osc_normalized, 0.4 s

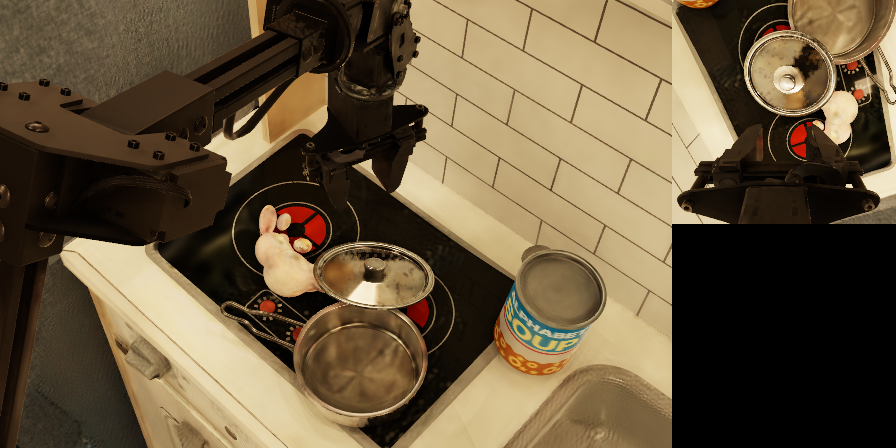R 387 107 86, -6 -4 -100, -95 30 4, 34. Camera 58 -195 609, 43 43 -79, 71 -71 0

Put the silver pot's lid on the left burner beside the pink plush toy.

[-0.003, -0.062, -0.068, -0.095, 0.138, 0.008, -0.38]
